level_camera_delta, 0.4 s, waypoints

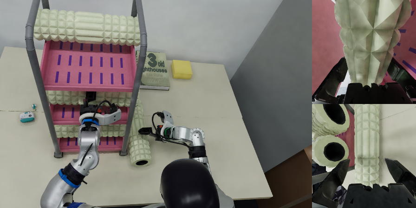R 137 899 519, -60 72 34, 79 59 15, 81. L -80 662 516, -9 0 100, 1 100 0, 74. Camera 989, 15 79 59, 98 -19 0

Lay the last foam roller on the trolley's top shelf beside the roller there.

R474538495499500504500 L496506498496496500460
